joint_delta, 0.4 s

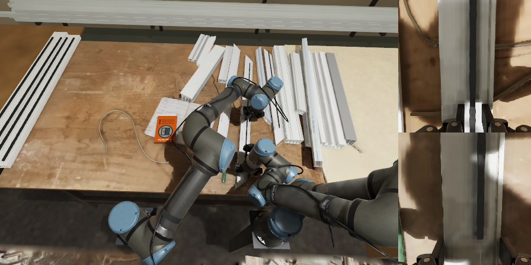R joints -44 -73 -156 -37 95 54, 254 -205 19, 1 9 -100, -14 -99 -9, 62. L joints -127 -153 -35 -90 101 -31, 610 -266 32, 2 22 -98, -13 -97 -22, 22. Camera -153 30 1058, 54 0 -84, 2 -100 1

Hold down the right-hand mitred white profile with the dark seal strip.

R500500500500500500459 L502501494507500502501
